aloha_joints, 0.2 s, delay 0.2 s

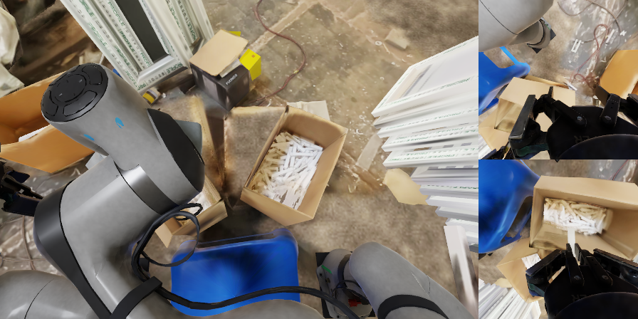R joints -42 -38 82 -99 33 93 83, 280 112 378, 5 -5 -100, 72 70 0, 14. L joints -13 -62 11 -147 8 86 32, 229 406 407, 0 -3 -100, 62 78 -2, 88. Camera 127 -21 908, 31 -1 -95, -3 -100 0
[-0.225, -1.086, 0.199, -2.558, 0.142, 1.493, 0.554, 1.00, -0.724, -0.663, 1.432, -1.730, 0.574, 1.631, 1.445, 0.16]

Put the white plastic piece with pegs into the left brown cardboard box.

[-0.215, -1.127, 0.204, -2.578, 0.176, 1.470, 0.579, 1.00, -0.820, -0.648, 1.535, -1.616, 0.610, 1.605, 1.498, 0.00]
